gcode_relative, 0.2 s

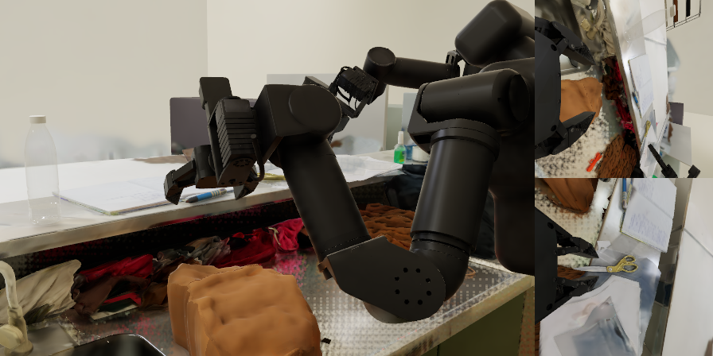R 616 -58 306, 50 14 -86, 28 -96 0, 44. L 375 452 312, 77 -29 -58, -35 -94 0, 103. Camera -363 936 520, 75 -64 -19, -65 -76 1

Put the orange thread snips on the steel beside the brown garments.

T1 G91 G1 X12.3 Y0.9 Z-0.6 A-0.4 B-0.8 C0.2 S43.4
